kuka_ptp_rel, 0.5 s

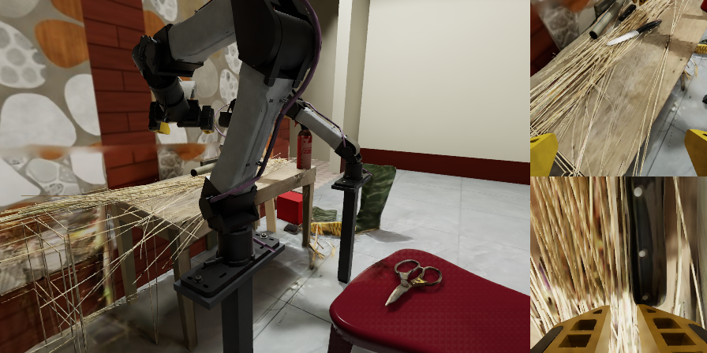R joints 5 147 135 -75 -1 -80, 503 -283 40, 5 3 -100, 100 -8 5, 20. L joints -9 64 53 -38 36 32, 275 191 222, 45 -66 -60, -82 -57 1, 94. Camera -296 668 288, 55 -80 -25, -82 -57 0

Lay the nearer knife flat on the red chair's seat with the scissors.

R: PTP_REL {A1 8.49, A2 -18.48, A3 -24.51, A4 9.75, A5 0.52, A6 19.03}
R: GRIP(41.4)
L: GRIP(94.4)
